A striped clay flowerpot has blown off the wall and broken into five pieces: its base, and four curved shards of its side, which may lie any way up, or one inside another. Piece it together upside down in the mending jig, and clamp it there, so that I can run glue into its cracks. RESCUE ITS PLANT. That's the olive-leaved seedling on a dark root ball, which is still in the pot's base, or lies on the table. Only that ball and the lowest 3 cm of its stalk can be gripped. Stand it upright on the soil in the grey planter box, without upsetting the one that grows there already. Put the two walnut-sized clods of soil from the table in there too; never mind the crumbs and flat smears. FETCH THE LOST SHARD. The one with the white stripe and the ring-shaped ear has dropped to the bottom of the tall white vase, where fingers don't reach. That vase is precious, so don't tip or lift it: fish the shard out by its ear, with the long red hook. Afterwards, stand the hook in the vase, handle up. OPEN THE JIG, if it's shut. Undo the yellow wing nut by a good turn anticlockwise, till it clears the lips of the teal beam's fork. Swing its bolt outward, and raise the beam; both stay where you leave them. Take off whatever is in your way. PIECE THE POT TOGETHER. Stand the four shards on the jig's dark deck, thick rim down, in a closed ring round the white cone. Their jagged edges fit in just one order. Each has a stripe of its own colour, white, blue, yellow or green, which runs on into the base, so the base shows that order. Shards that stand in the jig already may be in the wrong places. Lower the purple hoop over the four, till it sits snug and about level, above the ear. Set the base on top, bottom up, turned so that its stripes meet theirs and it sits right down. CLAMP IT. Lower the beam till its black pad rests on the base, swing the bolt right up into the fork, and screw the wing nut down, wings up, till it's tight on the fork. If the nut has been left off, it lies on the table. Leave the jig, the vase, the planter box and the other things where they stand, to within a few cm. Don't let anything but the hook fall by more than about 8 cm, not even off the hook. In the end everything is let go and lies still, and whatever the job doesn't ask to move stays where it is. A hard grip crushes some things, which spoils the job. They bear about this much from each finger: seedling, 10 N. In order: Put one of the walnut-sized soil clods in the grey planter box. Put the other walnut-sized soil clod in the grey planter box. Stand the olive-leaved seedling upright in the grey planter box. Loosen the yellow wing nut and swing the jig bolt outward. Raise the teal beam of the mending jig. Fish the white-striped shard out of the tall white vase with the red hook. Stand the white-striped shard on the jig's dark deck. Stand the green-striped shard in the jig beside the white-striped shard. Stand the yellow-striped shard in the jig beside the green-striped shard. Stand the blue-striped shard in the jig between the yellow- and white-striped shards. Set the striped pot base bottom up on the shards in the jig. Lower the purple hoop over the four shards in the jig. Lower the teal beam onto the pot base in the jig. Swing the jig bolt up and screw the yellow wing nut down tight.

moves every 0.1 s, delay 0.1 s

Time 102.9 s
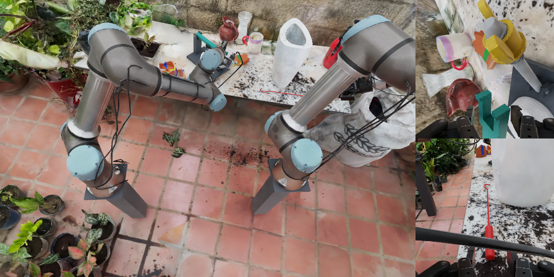C561 R656723440420559515519501598046 L519708494519555581454578458052

L499480502499495493500
L498461504497490486500
L495444509495484477500
L492431514493479469500
L486427520491474462500
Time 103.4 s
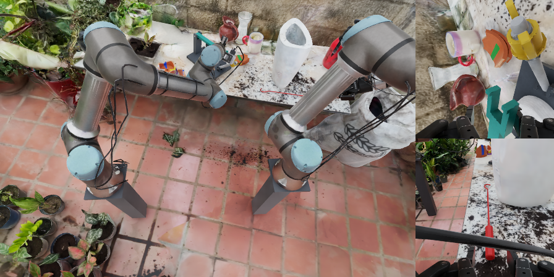C561 R656723440420559515519501598046 L519701494519555581465581453052

L481426525490472458500
L475429531489469454500
L471431535488468452500
L466437540488466449500
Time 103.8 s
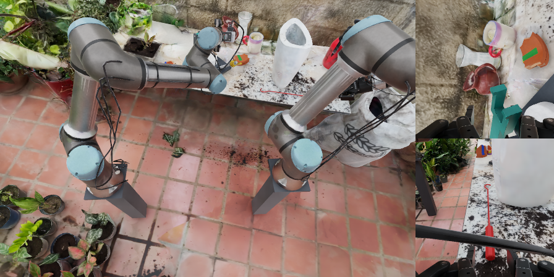C561 R656723440420559515519500598046 L515684500519555581505582443052

L462442544487464447500
L457449548487463445500
L454455552486462444500
L450464555486463445500
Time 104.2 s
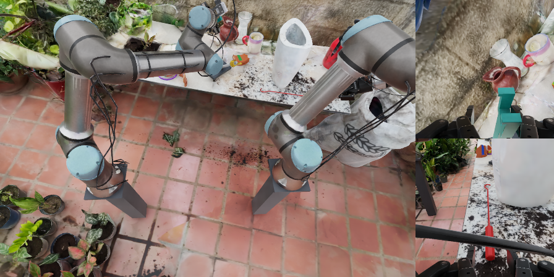C561 R656723440420559515519500598046 L507670510519555581554563444052

L448471557487464446500
L446481559488466449500
L445490560488467452500
L447498558489471457500
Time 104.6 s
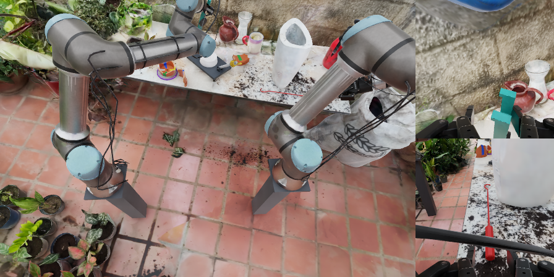C561 R656723440420559515519500598046 L494662523520555581589524462052

L448505555490473461500
L455509548492478468500
L461512542493482473500
L470511532495486480500
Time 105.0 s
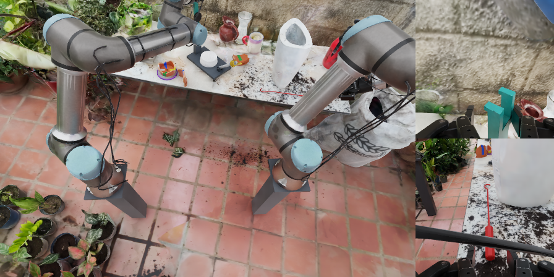C561 R656723440420559515519500598046 L482662536520555581598490483052

L478510524497490486500
L485507516498494491500
L491504510499496495500
L495503506499498497500
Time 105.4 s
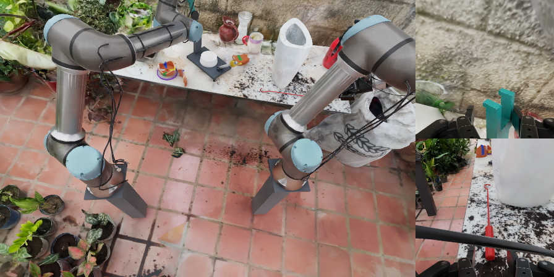C561 R656723440420559515519500598046 L476664542520555581597477492052

L497502504
L498501503
L499502502
L499501502
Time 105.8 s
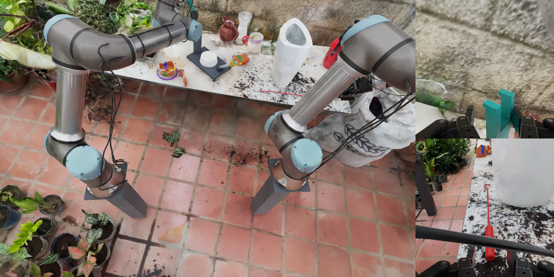C561 R656723440420559515519500598046 L476665542520555581597475494052

hold
hold
hold
hold
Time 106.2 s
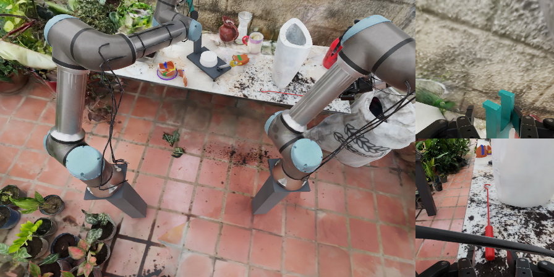C561 R656723440420559515519500598046 L475665543520556581596474494052

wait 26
R488510503 L501495490
R476519505 L502489481
R466527508 L500482470
R461530509 L498476461
R462529509 L496477463
R464526508 L495479467
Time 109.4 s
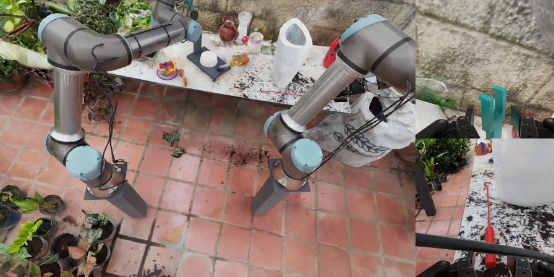C561 R650729441420559515519501598046 L476661537520555581596474494052

R471520506 L496486477
R478515505 L497492486
R485509503 L498496492
R491505502 L499499496
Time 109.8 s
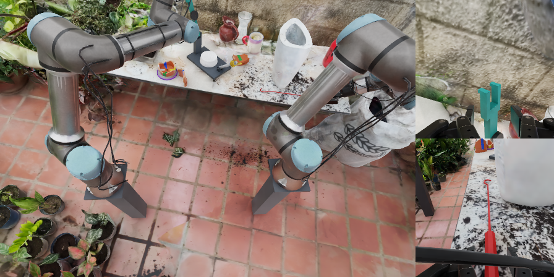C561 R642734443420559515519501598046 L475657531520555581596474494052

R495503501501501500460
R497501501501501500460
R499500501501501500460
hold
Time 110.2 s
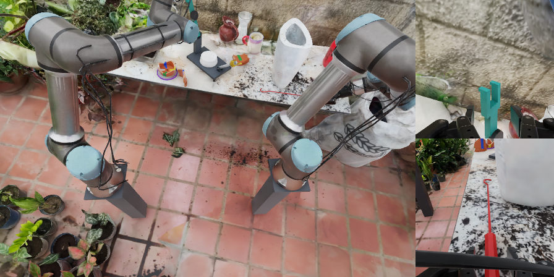C561 R641736443420558515519500598042 L474656530520556581597475494052

R500499500500500500463
R501499500500500500478
R501499500500500500483
R500500500500500500483
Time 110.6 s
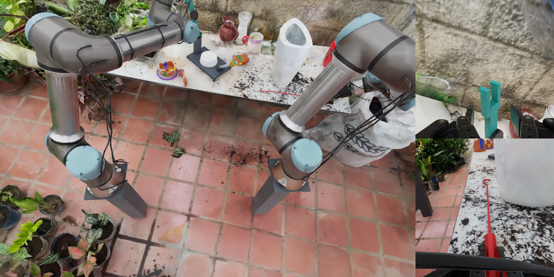C561 R641735443420558516520500598017 L474657530520556581597475494052

R500500500500500500483
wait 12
R500481494500500499490
R499462489501500498490
R493439484508499490490
R487423482514498482490
R480412482521496474490
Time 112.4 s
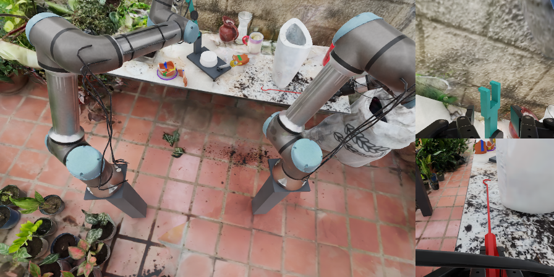C561 R640728442422560517519497598017 L474657530520556581597475494052

R475406483525494468490
R472403485528492464490
R470401486529489461490
R469400488529486460490
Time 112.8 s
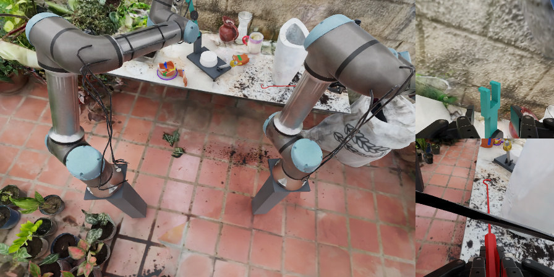C561 R635705438438573527512474596017 L474657530520556581597475494052

R469399490528484460490
R469398492527481460490
R469398494526479460490
R469397496525476460490
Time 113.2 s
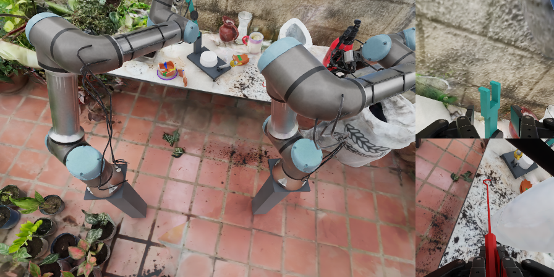C561 R629681435460582540487452587017 L474657530520556581597475494052

R469396498523473460490
R469395501521471461490
R469395502519469461490
R469395505516467462490
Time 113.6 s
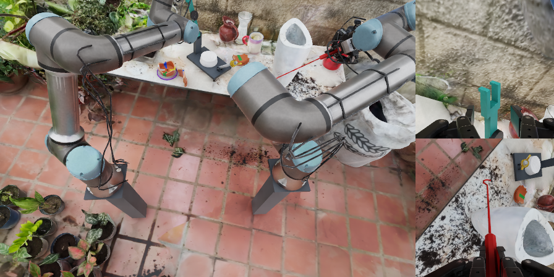C561 R622656435478584550453446570017 L474657530520556581597475494052

R469395506514466462490
R470395508511465463490
R470395510509464464490
R471395513506463465490
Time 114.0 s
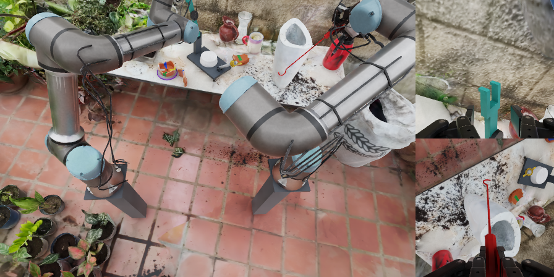C561 R615631437490582556421459545017 L474657530520556581597475494052

R472397515504462466490
R478405527502469472490
R484413538501475478490
R492431554500484485490
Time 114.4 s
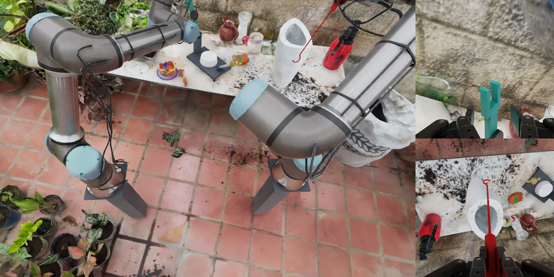C561 R608606441495582557403482517017 L474657530520556581597475494052

R499447567500490491490
R503468579500495495490
R506483587500498498490
R507500585499499499490
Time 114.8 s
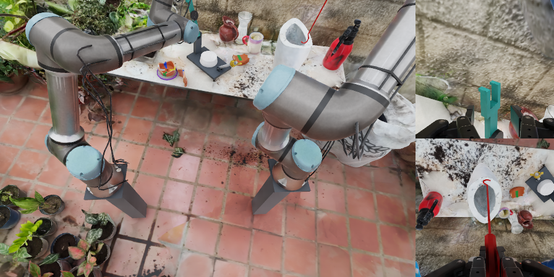C561 R607592455497582557401492507017 L474657530520556581597475494052

R506513581
R506529569496500500490
R505541558495500500490
R504552548493500501490
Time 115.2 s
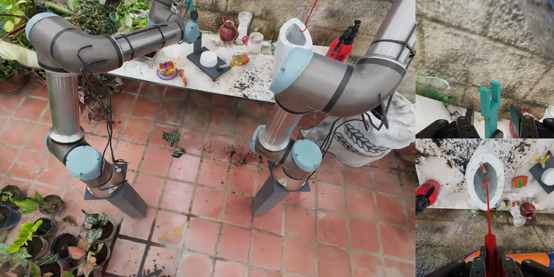C561 R609594475497583556400492506017 L474657530520556581597475494052

R504558541493500501490
R502564536492500500490
R501565532492500499490
R498565528492500498490
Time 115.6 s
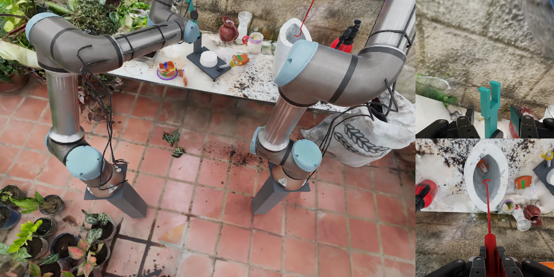C561 R609606485497586551401492507017 L474657530520556581597475494052

R496565524492500497490
R494565521492499495490
R493565519492499495490
R492565518492499494490
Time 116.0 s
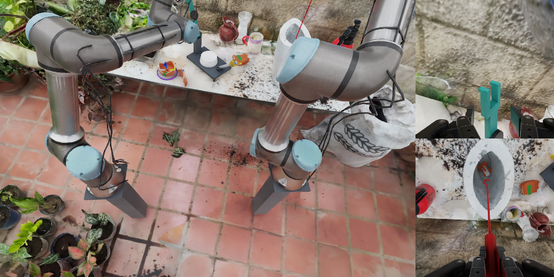C561 R608621491499589546400495507017 L474657530520556581597475494052

R492564517492499494490
R493554514493499494490
R494545511495499495490
R496531508496500497490
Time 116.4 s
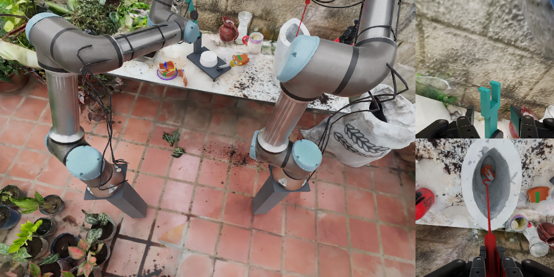C561 R607636495503591540400501506017 L474657530520556581597475494052

R498519505
R499511503
R500506501
R500504500
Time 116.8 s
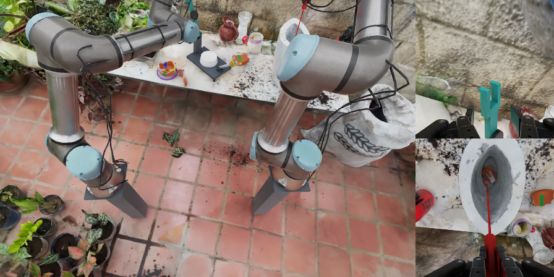C561 R606641497505592538400503506017 L474657530520556581597475494052

R500503500
R500503500
R500502500
hold
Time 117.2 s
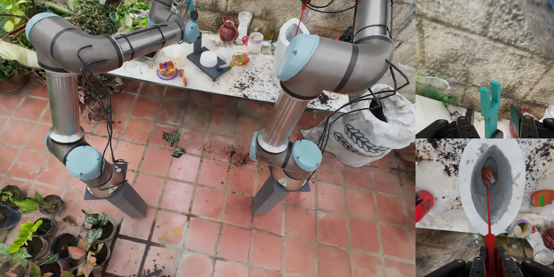C561 R606642497505592538400503506017 L474657530520556581597475494052

hold
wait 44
R498507501499491500490
R496513503498481501490
R493520504497473501490
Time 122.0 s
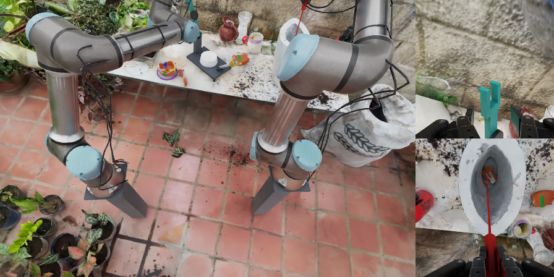C561 R606642497504592538400503504017 L474657530520556581597475494052

R492525504496467502490
R491528505495464502490
R491529505495462502490
R492524504496468502490
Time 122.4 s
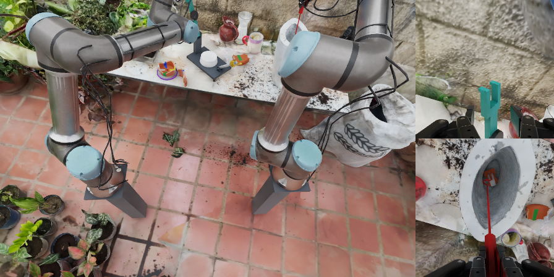C561 R604647498494594535402502479017 L474657530520556581597475494052

R493519504497474501490
R496513503498483501490
R497508502499489501490
R499505501499494500490
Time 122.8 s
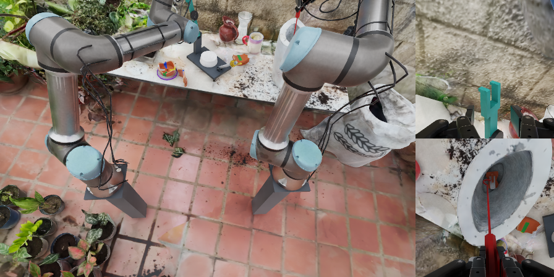C561 R602652499486594529410500457017 L474657530520556581597475494052

R499503501499497500490
hold
hold
hold
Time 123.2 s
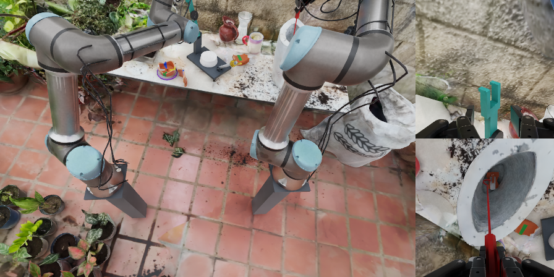C561 R602653499484595528411499454017 L474657530520556581597475494052

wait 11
R500503499500501500490
R500507499500502500490
R500510499
R501513499501503500490
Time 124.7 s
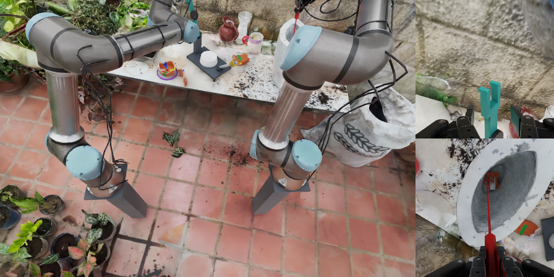C561 R602654499484595528411499454017 L474657530520556581597475494052

R500512499
R500510500
R500507500
R500504500
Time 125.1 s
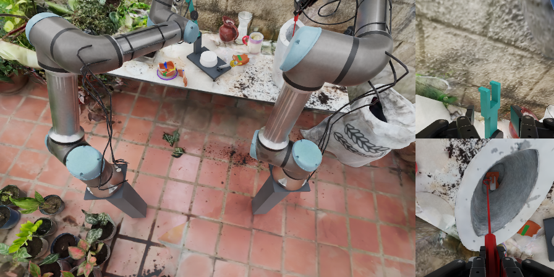C561 R602657499485595529410499456017 L474657530520556581597475494052

R496502498
R493501495
R489500493
R487499492
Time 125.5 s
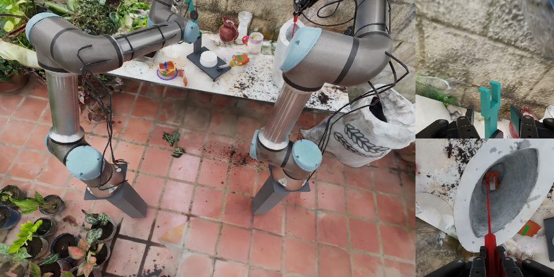C561 R601657498485594529410499456017 L474657530520556581597475494052

R488499493
R490499494
R493499496
R495500498
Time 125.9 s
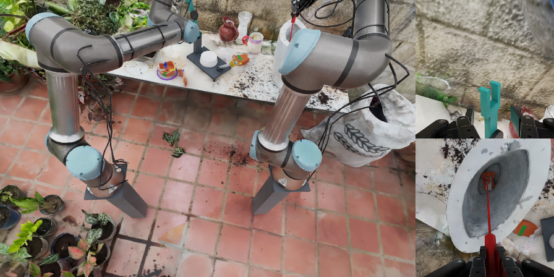C561 R598657497485594529410499456017 L474657530520556581597475494052

R497493499
R499487500
R500481500
R500476500
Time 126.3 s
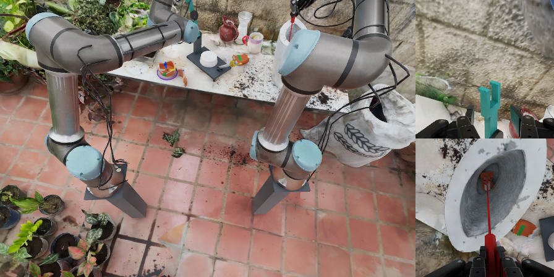C561 R598656496485594529410499456017 L474657530520556581597475494052

R500475500
R500475500
R500479500
R501483500
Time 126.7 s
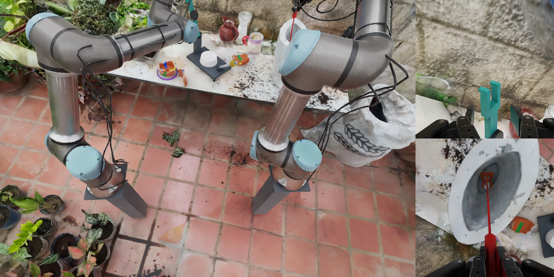C561 R598650496485594530410500456017 L474657530520556581597475494052

R501488500
R501493500
R501496501
hold
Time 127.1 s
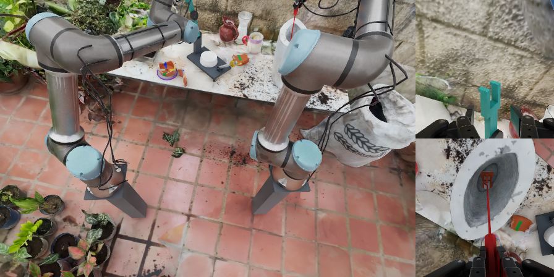C561 R598647496485594529410500456017 L474657530520556581597475494052

hold
hold
hold
hold
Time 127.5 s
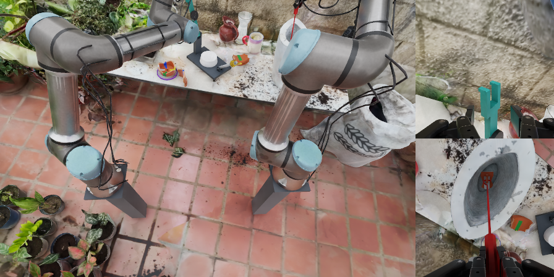C561 R598646496485594529410500456017 L474657530520556581597475494052

hold
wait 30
R505489494503509501490 L510508478508515508478
R510479488506517503490 L519517455516530515478
R515469483508524504490 L528525433525543523478
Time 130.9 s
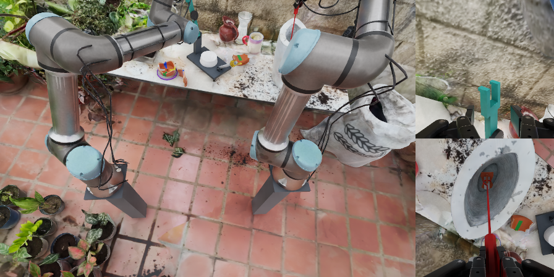C561 R598646496486594530409499458017 L475657529521555581597476490052

R519462479510529505490 L533529418533551527490
R521459477511531506490 L536532409540552530493
R522457476512532506490 L536533405545552530500
R521455477512531506490 L537533402550550529500
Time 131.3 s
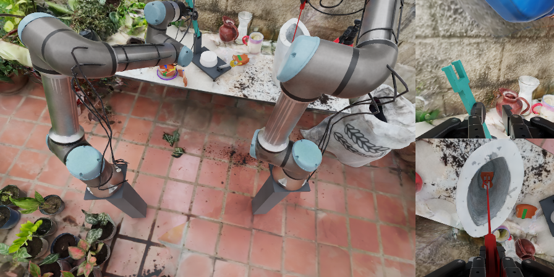C561 R602637492490591540402498479017 L483665512543542580587503451030

R520453477512529506490 L536533401553547528500
R517450480511524505490 L536535401557543526500
R514447482509520504490 L536536401560540524500
R510442485508513503490 L536536401564536522500
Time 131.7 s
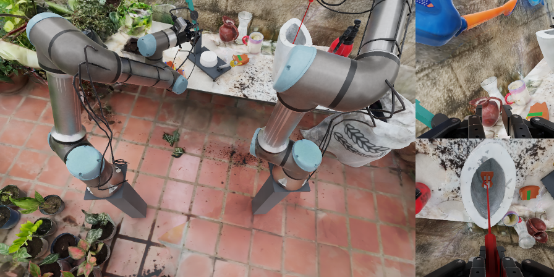C561 R607626486496587550400494503017 L492673489567522571556547432030

R507438487506508501490 L536536400567533519500
R504435489505504501490 L536536400570529516500
R502434491504502501490 L535536400571526513500
R501433494 L529531415561520509500
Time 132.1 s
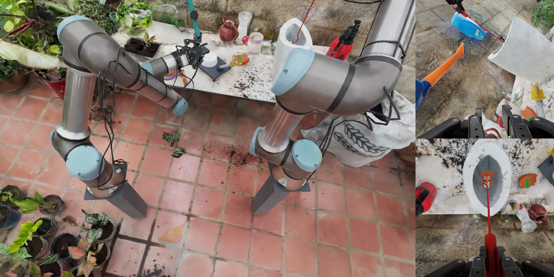C561 R609612483500584555401493511017 L502681466584500555528586457030

R501433496 L523525431550515505500
R497437497 L515517453534510503500
R494440497 L509510472521506501500
R483453495 L505505485511503500500
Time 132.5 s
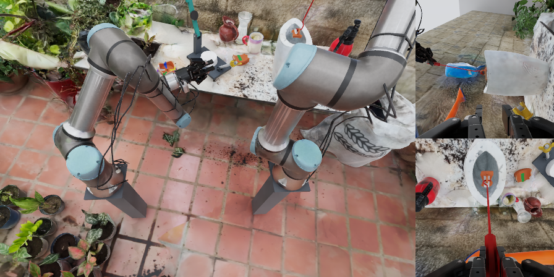C561 R609596482500582557401492511017 L508688448591485539518598495030

R472464492 L503503492506501500500
R459479489 L501501496
R449490486 L501501498
R443497484
